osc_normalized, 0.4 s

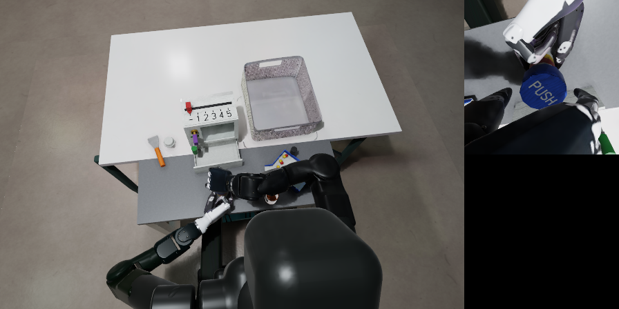R 356 95 111, 17 -3 -99, 19 98 0, 77, tips -15 64 175, -16 154 183, -23 96 122, -42 99 120, -60 102 115. L 360 96 34, 98 -10 -15, -10 -100 0, 44, tips -4 91 170, -6 152 180, 4 105 117, 24 109 118, 42 111 116. Camera 63 58 1043, 40 -1 -91, -8 -100 -2

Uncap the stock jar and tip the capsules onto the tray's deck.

[0.008, 0.003, -0.042, -0.001, 0.004, -0.005, 0.19, -0.001, 0.034, -0.001, -0.004, -0.044, 0.004, 0.000, 0.000, 0.000, 0.000, 0.000, 0.000, 0.000, 0.000, 0.000, 0.000, 0.000, 0.000, 0.000, 0.000, 0.000, 1.00, 0.000, 0.000, 0.000, 0.000, 0.000, 0.000, 0.000, 0.000, 0.000, 0.000, 0.000, 0.000, 0.000, 0.000, 0.000]
